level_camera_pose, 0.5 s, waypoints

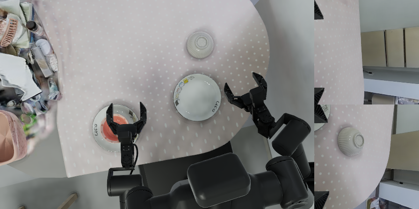R 322 1355 162, -27 59 76, 93 -3 36, 108. L -122 1363 70, -4 28 96, 100 0 5, 108. Camera 1540, 0 100 4, 100 0 0
R581839291473559576593497536108 L470841268496528596600500505108

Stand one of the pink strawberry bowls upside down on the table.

L466840265510544589598510484045
